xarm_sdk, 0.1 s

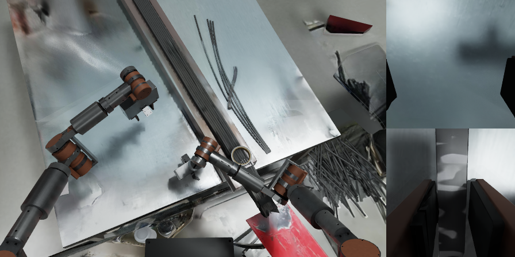R 413 -9 15, 19 13 -97, 54 -84 -1, 18. L 597 168 198, 0 -1 -100, -64 77 -1, 66. Camera 72 -30 1315, 37 0 -93, -2 -100 -1
right.set_servo_cartesian([412.7, -8.9, 15.2, -179.6, -13.3, 32.7])
right.set_gripper_position(217)
left.set_servo_cartesian([596.7, 168.0, 198.2, -179.6, -0.2, -140.0])
left.set_gripper_position(782)

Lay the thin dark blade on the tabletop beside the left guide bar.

right.set_servo_cartesian([412.8, -8.7, 15.0, -179.6, -13.3, 32.7])
right.set_gripper_position(160)
left.set_servo_cartesian([596.9, 168.2, 198.4, -179.6, -0.1, -140.0])
left.set_gripper_position(772)
